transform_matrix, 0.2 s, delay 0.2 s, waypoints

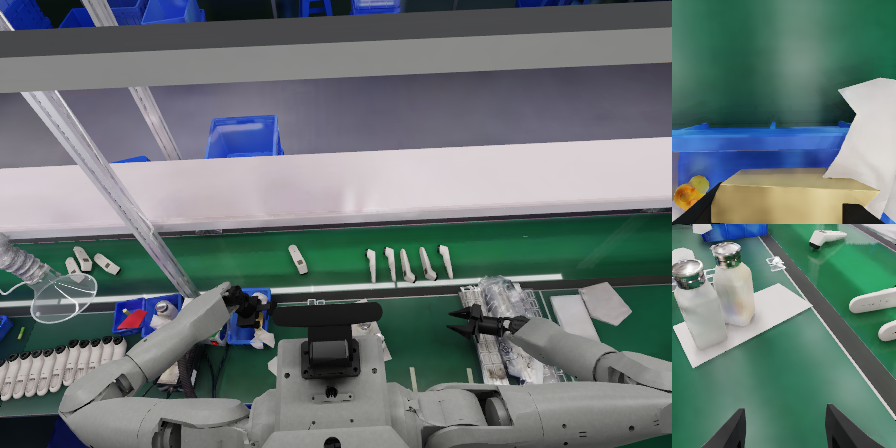R 354 -393 163, 33 87 -37, 94 -35 1, 41. L 422 266 87, -3 -24 -97, -100 6 1, 50. Camera -88 -16 1400, 57 -1 -82, -5 -100 -2
right matrix: 0.125 0.936 0.329 0.354 0.349 -0.352 0.869 -0.393 0.929 0.006 -0.370 0.163; gripper: 0.041
left matrix: -0.052 -0.998 -0.026 0.422 -0.968 0.057 -0.245 0.266 0.246 0.012 -0.969 0.087; gripper: 0.050

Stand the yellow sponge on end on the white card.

right matrix: 0.130 0.935 0.330 0.355 0.351 -0.355 0.867 -0.393 0.927 0.003 -0.374 0.164; gripper: 0.042
left matrix: -0.053 -0.999 -0.002 0.440 -0.969 0.052 -0.242 0.235 0.242 -0.011 -0.970 0.167; gripper: 0.045
